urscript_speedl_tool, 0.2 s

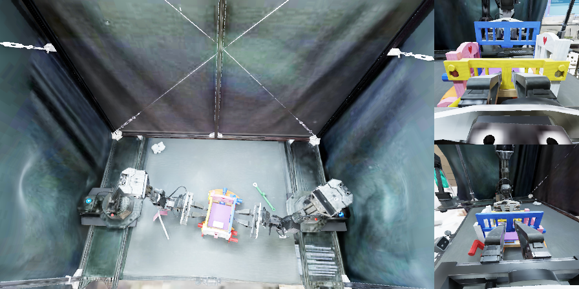R 104 1063 205, -98 2 20, 20 0 98, 16. L -24 1119 231, 98 -1 -20, -20 0 -98, 15. Camera 1215, 2 88 47, 100 -2 0

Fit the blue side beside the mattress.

speedl(in_tool([-0.015, -0.002, 0.000, 0.00, 0.00, 0.00]), a=5) # right
rq_move(255) # right
speedl(in_tool([0.000, 0.000, 0.000, 0.00, 0.00, 0.00]), a=5) # left
rq_move(255) # left
